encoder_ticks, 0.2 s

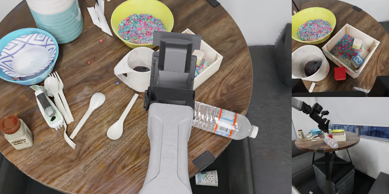R joints -10 118 92 -16 1 1, 533 -101 99, 72 -15 -67, -20 -98 1, 41. Camera 147 -11 761, 48 -4 -87, -7 -100 0
1930,3395,3099,1862,2061,2054,41

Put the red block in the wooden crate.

1930,3402,3105,1869,2059,2051,42
